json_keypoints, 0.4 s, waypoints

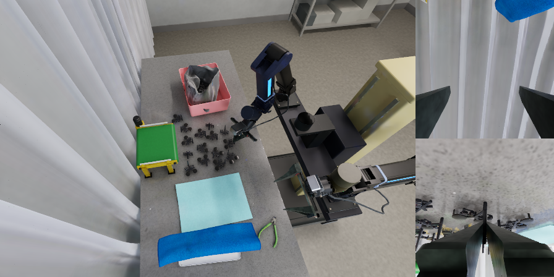R 273 -116 35, 57 29 -76, -45 89 0, 4. L 247 251 290, 99 -1 -10, 0 100 -9, 86. Camera 514 405 934, -10 -53 -84, -98 19 0
{"right": {"points": [204.0, -151.9, 126.6, 278.4, -127.2, 34.9, 267.5, -105.7, 35.0]}, "left": {"points": [127.2, 252.9, 302.3, 246.8, 303.9, 285.4, 246.3, 198.7, 294.8]}}

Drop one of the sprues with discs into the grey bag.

{"right": {"points": [205.6, -155.1, 151.8, 279.2, -128.6, 60.3, 270.2, -110.8, 60.4]}}
